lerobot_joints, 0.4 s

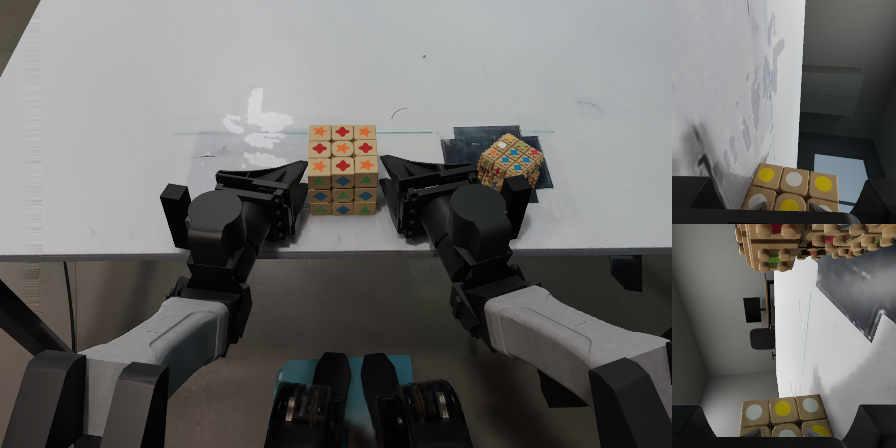R joints 17 132 86 37 4 92, 615 -25 50, 96 23 -13, -13 -1 -99, 38. L joints -9 129 81 39 5 -91, 614 89 45, 96 -25 -15, 15 0 99, 37. Camera 110 48 629, 59 0 -81, -2 -100 -1
{"right_j1.pos": 17.5, "right_j2.pos": 131.5, "right_j3.pos": 86.5, "right_j4.pos": 37.3, "right_j5.pos": 3.7, "right_j6.pos": 91.9, "right_grip.pos": 52, "left_j1.pos": -9.5, "left_j2.pos": 129.0, "left_j3.pos": 81.5, "left_j4.pos": 38.8, "left_j5.pos": 5.1, "left_j6.pos": -91.0, "left_grip.pos": 50}

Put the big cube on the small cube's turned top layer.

{"right_j1.pos": 19.0, "right_j2.pos": 131.8, "right_j3.pos": 86.9, "right_j4.pos": 37.1, "right_j5.pos": 4.8, "right_j6.pos": 92.0, "right_grip.pos": 52, "left_j1.pos": -10.9, "left_j2.pos": 128.8, "left_j3.pos": 81.8, "left_j4.pos": 38.4, "left_j5.pos": 4.2, "left_j6.pos": -91.1, "left_grip.pos": 52}
